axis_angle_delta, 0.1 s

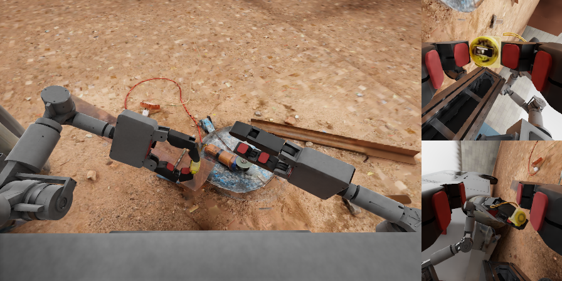R 502 -86 461, 56 83 -7, 15 -18 -97, 106. L 492 44 338, -18 -92 -35, 33 -39 86, 25. Base. Camera 139 0 951, 59 0 -80, 0 -100 0

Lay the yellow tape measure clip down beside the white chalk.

right position: 0.0 0.0 0.0
left position: -0.4 -3.3 2.9; rotation: -0.43 0.84 0.33 14.4; gripper: 1.5
base: 0.0 0.0 0.0
